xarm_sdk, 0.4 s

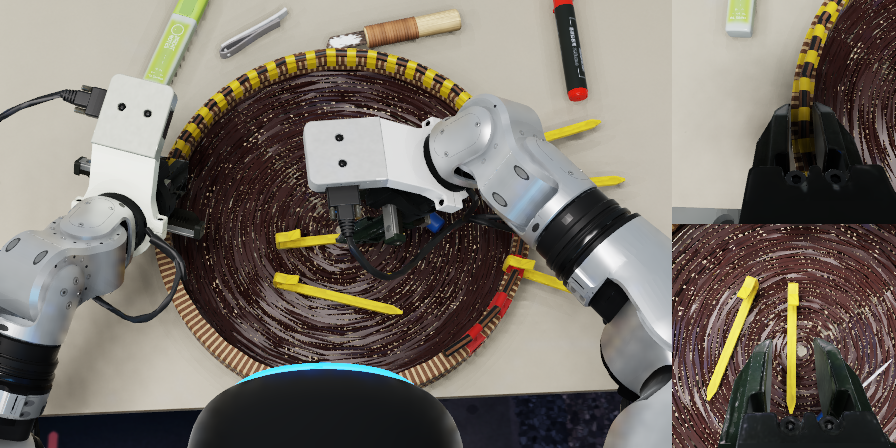R 314 1 57, -9 64 -76, 99 13 -1, 27. L 366 150 46, 71 -19 -68, -25 -97 0, 14. Camera -2 0 864, 36 1 -93, 1 -100 -1
right.set_servo_cartesian([314.1, 1.1, 57.3, -179.5, -40.5, 97.1])
right.set_gripper_position(278)
left.set_servo_cartesian([366.4, 150.3, 46.0, 179.7, -47.3, -14.4])
left.set_gripper_position(146)

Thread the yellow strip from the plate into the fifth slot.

right.set_servo_cartesian([311.4, 20.0, 18.4, -179.7, -39.9, 96.6])
right.set_gripper_position(289)
left.set_servo_cartesian([366.4, 150.5, 45.9, 179.7, -47.3, -14.4])
left.set_gripper_position(0)
